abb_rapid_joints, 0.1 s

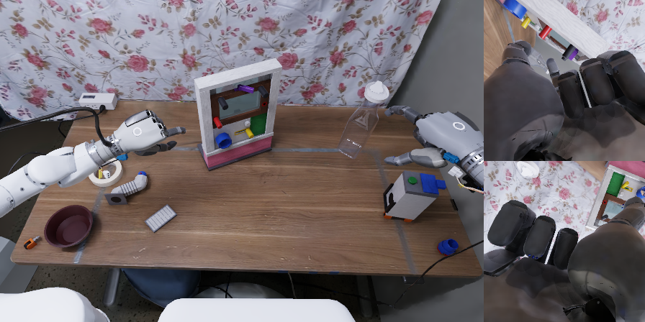R joints -78 -41 56 -135 -10 15 47, 442 -327 444, 49 32 -81, -86 3 -50, 91, tips -54 -118 233, -51 -226 233, -13 -144 135, 8 -147 132, 29 -154 129. L joints -33 82 112 -101 53 -15 54, 558 192 300, 68 -39 -63, 35 -58 73, 30, tips -60 146 225, -60 185 225, -25 147 126, -5 153 128, 13 161 121. Camera -9 17 968, 59 -1 -81, 1 -100 2
T_ROB_R: MoveAbsJ [-77.6,-41.1,55.6,-134.6,-9.9,15.0,47.2], vmax, fine, tool0;
T_ROB_R: g_MoveTo 91.4;
T_ROB_R: Set_thumb [-53.6,-117.5,233.2];
T_ROB_R: Set_index [-51.4,-226.2,233.4];
T_ROB_R: Set_middle [-12.7,-143.5,134.6];
T_ROB_R: Set_ring [7.8,-147.0,131.7];
T_ROB_R: Set_little [28.6,-153.7,128.9];
T_ROB_L: MoveAbsJ [-32.9,82.4,112.1,-100.8,52.8,-15.2,54.3], vmax, fine, tool0;
T_ROB_L: g_MoveTo 30.4;
T_ROB_L: Set_thumb [-59.7,145.7,224.6];
T_ROB_L: Set_index [-60.1,185.2,225.4];
T_ROB_L: Set_middle [-24.9,147.3,126.0];
T_ROB_L: Set_ring [-5.1,153.5,128.1];
T_ROB_L: Set_little [12.8,160.8,120.5];

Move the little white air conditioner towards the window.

T_ROB_R: MoveAbsJ [-77.9,-40.8,57.7,-130.5,-8.8,18.9,48.1], vmax, fine, tool0;
T_ROB_R: g_MoveTo 94.0;
T_ROB_R: Set_thumb [-53.5,-117.9,233.3];
T_ROB_R: Set_index [-51.1,-225.6,233.6];
T_ROB_R: Set_middle [-12.7,-143.6,134.5];
T_ROB_L: g_MoveTo 31.9;
T_ROB_L: Set_thumb [-59.8,145.9,224.6];
